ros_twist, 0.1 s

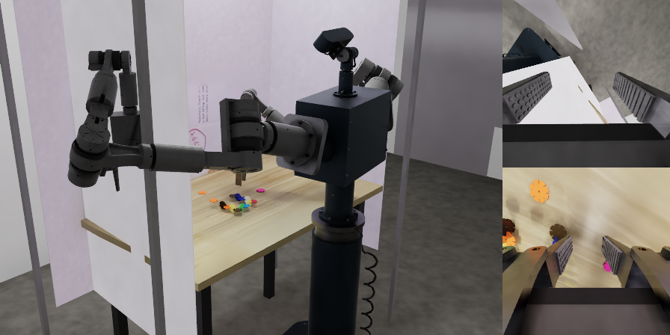R 475 -204 64, 8 2 -100, 33 -94 0, 43. L 278 505 311, 1 0 -100, 66 75 0, 81. Camera -717 1386 840, 55 -76 -34, -81 -58 0

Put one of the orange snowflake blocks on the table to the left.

right_twist: {linear: {x: 0.110, y: 0.226, z: -0.030}, angular: {x: 0.01, y: -0.01, z: 0.40}}
right_gripper: {position: 0.044}
left_twist: {linear: {x: 0.000, y: 0.000, z: 0.000}, angular: {x: 0.00, y: 0.00, z: 0.00}}
left_gripper: {position: 0.081}
